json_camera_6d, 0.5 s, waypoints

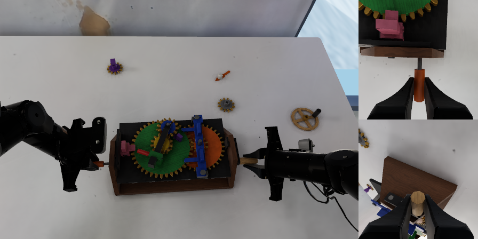R 176 102 638, -53 5 84, 4 100 -3, 17. L -207 106 618, 27 48 84, 8 85 -51, 13. Camera 683, 2 -52 -85
{"right": {"position": [0.176, 0.102, 0.638], "rotation": [0.844, -0.019, 0.536, 0.044, 0.998, -0.034], "gripper": 0.017}, "left": {"position": [-0.207, 0.106, 0.618], "rotation": [0.960, -0.207, -0.189, 0.083, 0.854, -0.514], "gripper": 0.013}}

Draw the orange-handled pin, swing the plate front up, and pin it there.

{"right": {"position": [0.175, 0.076, 0.616], "rotation": [0.842, -0.017, 0.540, 0.037, 0.999, -0.027], "gripper": 0.008}, "left": {"position": [-0.207, 0.106, 0.618], "rotation": [0.960, -0.207, -0.189, 0.083, 0.854, -0.514], "gripper": 0.000}}
